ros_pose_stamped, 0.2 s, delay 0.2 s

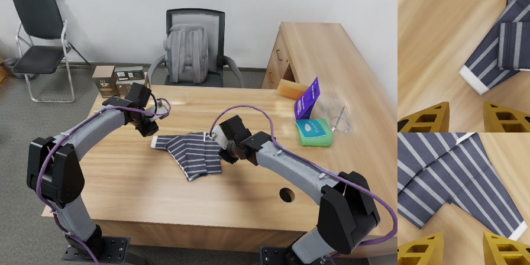R 344 -110 132, 49 16 -86, 74 -60 31, 29. L 429 199 142, 42 -11 -90, -71 -65 -25, 25. Camera -72 -22 818, 58 3 -81, 6 -100 0
right_pose: {position: {x: 0.3440, y: -0.1103, z: 0.1321}, orientation: {x: 0.855, y: 0.443, z: 0.264, w: 0.043}}
right_gripper: {position: 0.0294}
left_pose: {position: {x: 0.4294, y: 0.1990, z: 0.1424}, orientation: {x: -0.882, y: 0.414, z: -0.221, w: 0.039}}
left_gripper: {position: 0.0250}

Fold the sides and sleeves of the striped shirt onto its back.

right_pose: {position: {x: 0.2964, y: 0.0013, z: 0.1087}, orientation: {x: 0.936, y: 0.147, z: 0.315, w: -0.058}}
right_gripper: {position: 0.0300}
left_pose: {position: {x: 0.4158, y: 0.1590, z: 0.1403}, orientation: {x: -0.977, y: 0.093, z: -0.189, w: 0.008}}
left_gripper: {position: 0.0260}
